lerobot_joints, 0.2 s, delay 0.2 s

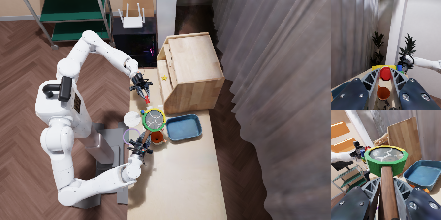R joints -91 -40 86 -105 56 32 51, 407 -126 236, 33 92 -20, 82 -38 -42, 24. L joints 27 -17 -3 -105 -85 -17 -40, 424 82 325, 33 -94 6, -94 -32 14, 20. Camera 472 -586 1431, 5 46 -89, 100 -9 1
{"right_j1.pos": -91.1, "right_j2.pos": -39.8, "right_j3.pos": 86.2, "right_j4.pos": -104.9, "right_j5.pos": 56.4, "right_j6.pos": 31.9, "right_j7.pos": 51.2, "right_grip.pos": 28, "left_j1.pos": 26.8, "left_j2.pos": -16.6, "left_j3.pos": -3.0, "left_j4.pos": -105.4, "left_j5.pos": -84.6, "left_j6.pos": -17.5, "left_j7.pos": -39.9, "left_grip.pos": 23}

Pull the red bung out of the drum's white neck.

{"right_j1.pos": -102.3, "right_j2.pos": -39.1, "right_j3.pos": 92.8, "right_j4.pos": -110.9, "right_j5.pos": 43.6, "right_j6.pos": 12.5, "right_j7.pos": 47.0, "right_grip.pos": 0, "left_j1.pos": 19.9, "left_j2.pos": -8.1, "left_j3.pos": -4.9, "left_j4.pos": -107.7, "left_j5.pos": -78.9, "left_j6.pos": 3.7, "left_j7.pos": -39.3, "left_grip.pos": 0}
